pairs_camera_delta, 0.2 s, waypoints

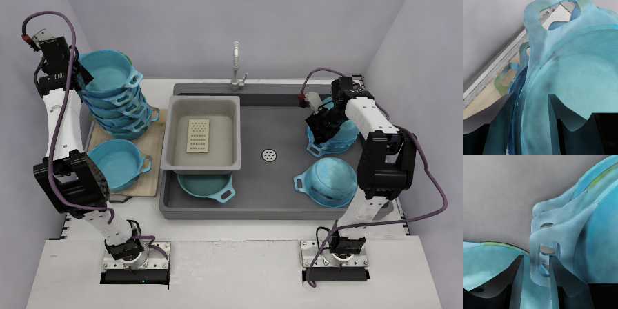R 308 -54 1040, -29 24 92, 68 -63 38, 23. L -466 -225 894, -46 -36 81, 75 -65 14, 33. Camera 975, 2 -50 -87

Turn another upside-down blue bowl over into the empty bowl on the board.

R: position x=+0 y=+9 z=+8 rotation rx=-1.7 ry=-0.5 rz=-0.3 grip=-1 | L: position x=+0 y=+6 z=+3 rotation rx=-1.5 ry=+0.1 rz=+0.0
